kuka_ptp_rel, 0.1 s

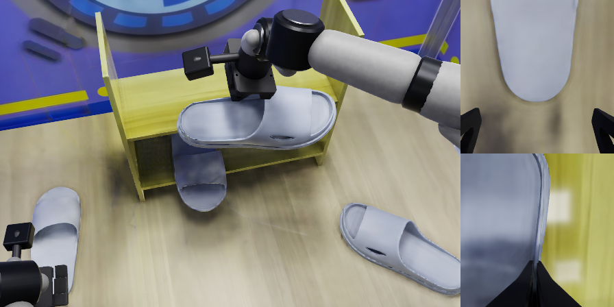R joints -61 23 -56 -87 -4 48 -64, 551 -25 304, 16 22 -96, 99 -6 15, 3. L joints 19 34 19 -123 -8 79 -43, 368 384 80, 30 -4 -95, -9 -100 1, 89. Camera 28 104 941, 54 -12 -84, -22 -98 0

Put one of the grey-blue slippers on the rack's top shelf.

R: PTP_REL {A1 1.07, A2 -4.26, A3 3.42, A4 4.86, A5 -0.19, A6 3.71, A7 2.71}
R: GRIP(0.0)
L: GRIP(89.9)
